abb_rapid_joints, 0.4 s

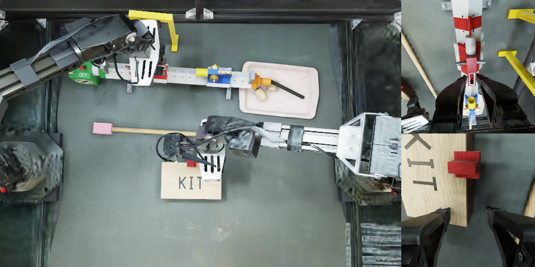R joints -11 25 3 17 65 -16, 13 -36 42, -27 -2 -96, 96 -2 -27, 42. L joints 38 15 4 -7 63 -136, 247 95 112, -1 -16 -99, 100 -8 0, 14. Camera -1 4 897, 10 -1 -99, 0 -100 1
T_ROB_R: MoveAbsJ [-10.6,25.1,3.2,16.9,65.1,-16.3], vmax, fine, tool0;
T_ROB_R: g_MoveTo 42.0;
T_ROB_L: MoveAbsJ [37.6,15.4,4.3,-6.6,63.2,-136.3], vmax, fine, tool0;
T_ROB_L: g_MoveTo 13.9;

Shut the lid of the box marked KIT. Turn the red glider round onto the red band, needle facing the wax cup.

T_ROB_R: MoveAbsJ [-10.7,25.4,3.2,16.9,65.1,-16.6], vmax, fine, tool0;
T_ROB_R: g_MoveTo 42.4;
T_ROB_L: MoveAbsJ [40.3,13.8,-9.6,-9.0,82.6,-106.8], vmax, fine, tool0;
T_ROB_L: g_MoveTo 0.0;
